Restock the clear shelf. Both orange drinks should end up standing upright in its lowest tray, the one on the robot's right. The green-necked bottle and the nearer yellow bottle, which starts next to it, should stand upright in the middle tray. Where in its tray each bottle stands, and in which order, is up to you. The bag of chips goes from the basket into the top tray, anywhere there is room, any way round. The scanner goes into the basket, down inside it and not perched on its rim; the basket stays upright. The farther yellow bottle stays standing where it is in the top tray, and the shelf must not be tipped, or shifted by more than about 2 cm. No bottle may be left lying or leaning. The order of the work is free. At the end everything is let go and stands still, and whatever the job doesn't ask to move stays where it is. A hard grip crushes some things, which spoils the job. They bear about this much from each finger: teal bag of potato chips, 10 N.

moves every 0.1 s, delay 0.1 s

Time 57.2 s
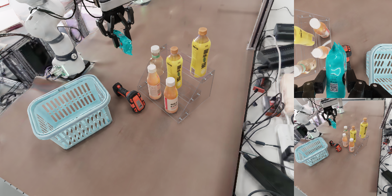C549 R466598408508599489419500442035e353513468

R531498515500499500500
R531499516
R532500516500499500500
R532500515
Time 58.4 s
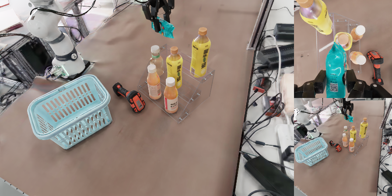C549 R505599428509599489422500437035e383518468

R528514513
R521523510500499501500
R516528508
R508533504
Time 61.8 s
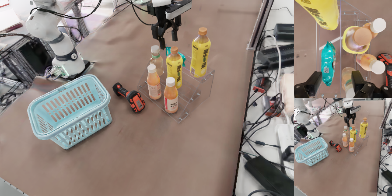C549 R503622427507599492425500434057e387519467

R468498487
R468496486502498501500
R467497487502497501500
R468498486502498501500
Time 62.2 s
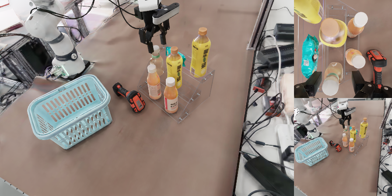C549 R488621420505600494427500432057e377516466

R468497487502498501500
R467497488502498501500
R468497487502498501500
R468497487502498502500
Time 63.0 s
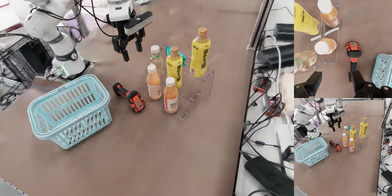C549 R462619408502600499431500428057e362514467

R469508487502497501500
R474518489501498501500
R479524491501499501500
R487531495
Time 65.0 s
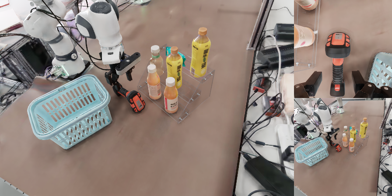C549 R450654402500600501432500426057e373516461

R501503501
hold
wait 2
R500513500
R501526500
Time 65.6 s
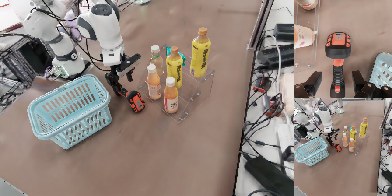C549 R450655403500600501432501426057e376517461

R501537500
R503536500
R502531501
R501530500
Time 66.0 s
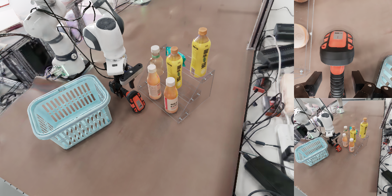C549 R450670403500600501432500426057e385520458

R501518499500501500460
R501506499500501500460
R502497500500500500460
R500498501500500500460
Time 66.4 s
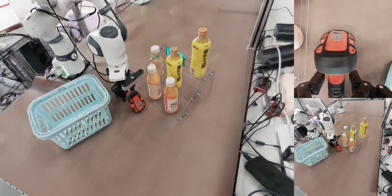C549 R451674403500600501432500427041e390522457

R499501500500500500460
R499501500500500500466
R499490500500500500466
R499480500500500500466
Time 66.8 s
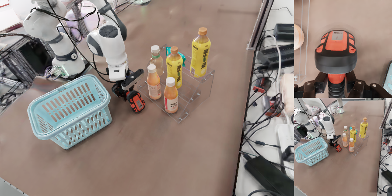C549 R451674403500600500432500427034e387521458

R500464500
R500458501
R499475501
R499493500
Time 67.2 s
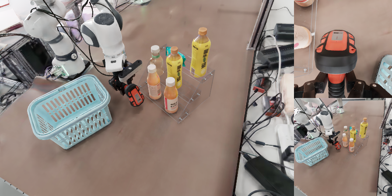C549 R450660403500600501432501427034e380518460

R500505499
R502501499
R502497500
R501498500
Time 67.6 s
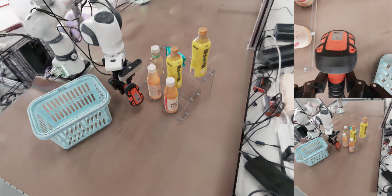C549 R450661403500600500432500426034e377517460

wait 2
R500483500
R500468500
R499449500
R498444500
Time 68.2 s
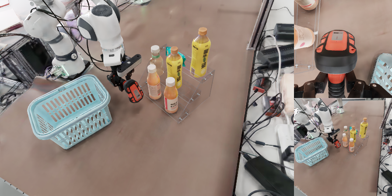C549 R451650403501600501432501427034e371515462

R496443498500499501490
R495444497500497501490
R484454491500492501490
R475464486500487501490
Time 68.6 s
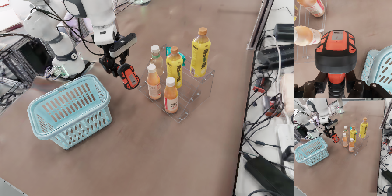C549 R448627402500600501437501422034e357513466

R469481483500484501490
R471489484499484500490
R471497485499484500490
R469500484500483500490
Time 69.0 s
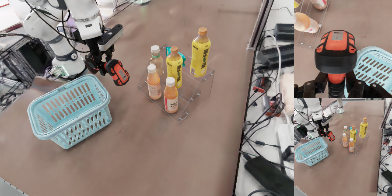C549 R436622395500600500457500410034e348514467

R469500483500483500490
R470500483500483500490
R470499484500483500490
R469500483500483500490
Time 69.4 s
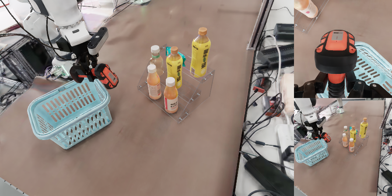C549 R423622388500600501482501402034e342515468

R469500483499484500490
R470500484499484500490
R470501484500483500490
R470501483500483500490
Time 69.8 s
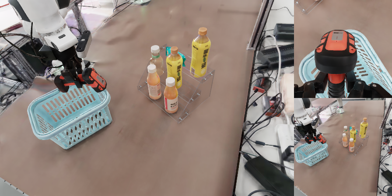C549 R409623380499600501510501401034e336516468

R470506483500484500490
R472508484499484499490
R476518486499486499490
R479523488499489500490e507499496
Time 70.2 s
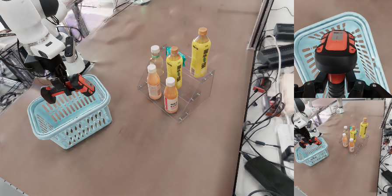C549 R398627375500600500530500405034e335516467

R487529491500492501490e515497493
R492531492500495500490
R498533496
R499533498
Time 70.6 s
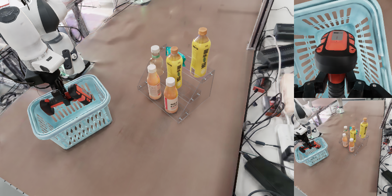C549 R394640372500600501538501407034e341515463

R501534499
R502534497
R501534497
R501533497
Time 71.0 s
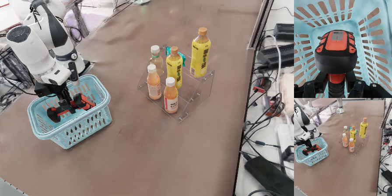C549 R394657372500600501538501407034e353515458

R502519498
R502516498
R501516499
R499521498
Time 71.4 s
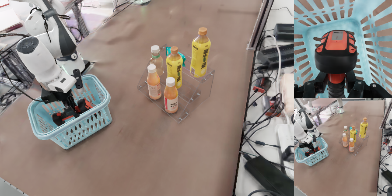C549 R393665373500600501538501407034e365516455

R501514498
R504508498
R500507498
R498510498
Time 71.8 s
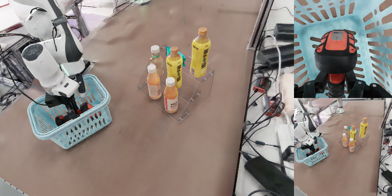C549 R394669372501600501538501407034e373518453

R501509498
R502507498
R500506497
R499507498
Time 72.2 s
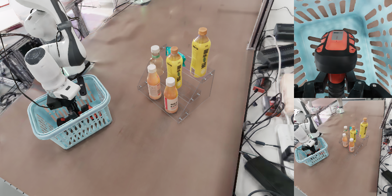C549 R394672372500600501538501407034e378519452

R501505498
R501503498499500500518
R500500498499500500518
R500500498500500500518
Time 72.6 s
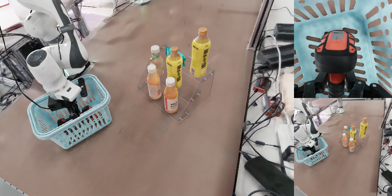C549 R394673372500600500538500407038e380520451

R499500500500500500514
R500500500500500500507
hold
hold
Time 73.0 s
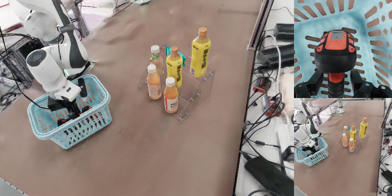C549 R394673372500600500538500407052e378519452

hold
R500488501
R499475500
R499458502
R497452502
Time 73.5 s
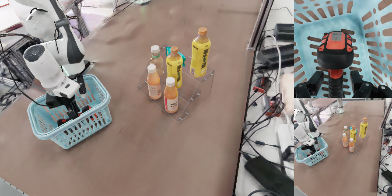C549 R395664372501600500538499407052e366517455

R498448502
R497447500
R497450499
R499452500
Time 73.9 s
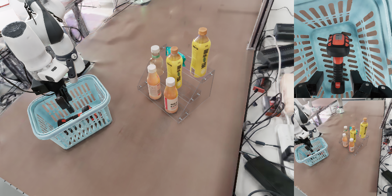C549 R394643372501600500538499407052e339516461

R499457501
R497462501
R498481501
R498495500
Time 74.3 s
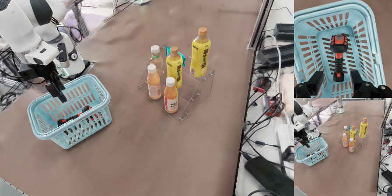C549 R394628372501600500538500407052e331518465

R499503500
R499502499
hold
hold
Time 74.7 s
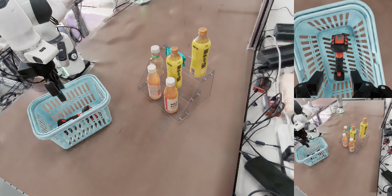C549 R394628372500600500538500407052e331518466

hold
hold
hold
hold
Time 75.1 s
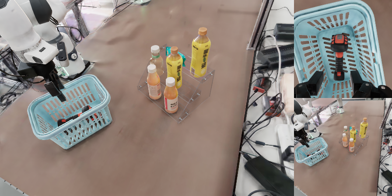C549 R394628372500600500538500407052e331518466

hold
hold
hold
hold
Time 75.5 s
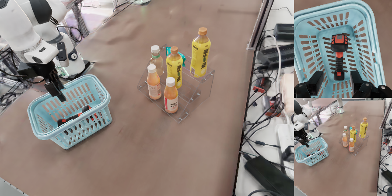C549 R394629372500600500538500407052e331518466

hold
hold
hold
hold
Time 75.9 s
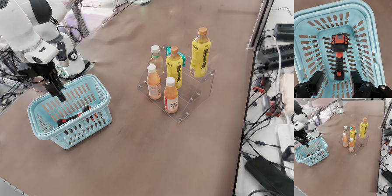C549 R394629372500600500538500407052e331518466

done
